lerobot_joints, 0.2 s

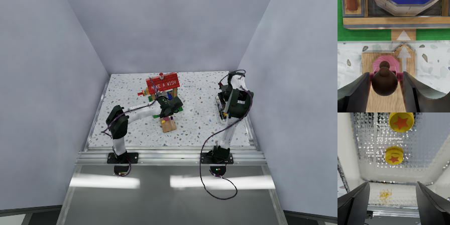R joints -15 124 105 -76 3 -26, 344 -419 67, -10 -2 -100, 19 -98 0, 52. L joints -57 107 85 -55 -38 -68, 282 24 106, 62 18 -77, 29 -96 1, 36. Camera -208 -47 932, 51 5 -86, 1 -100 -5
{"right_j1.pos": -15.2, "right_j2.pos": 123.9, "right_j3.pos": 104.6, "right_j4.pos": -76.5, "right_j5.pos": 2.8, "right_j6.pos": -26.1, "right_grip.pos": 61, "left_j1.pos": -56.7, "left_j2.pos": 107.4, "left_j3.pos": 85.3, "left_j4.pos": -55.1, "left_j5.pos": -38.2, "left_j6.pos": -68.3, "left_grip.pos": 42}

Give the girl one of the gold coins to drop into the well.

{"right_j1.pos": -15.2, "right_j2.pos": 123.9, "right_j3.pos": 104.6, "right_j4.pos": -76.5, "right_j5.pos": 2.8, "right_j6.pos": -26.1, "right_grip.pos": 61, "left_j1.pos": -57.2, "left_j2.pos": 105.9, "left_j3.pos": 91.3, "left_j4.pos": -66.1, "left_j5.pos": -36.4, "left_j6.pos": -70.0, "left_grip.pos": 42}
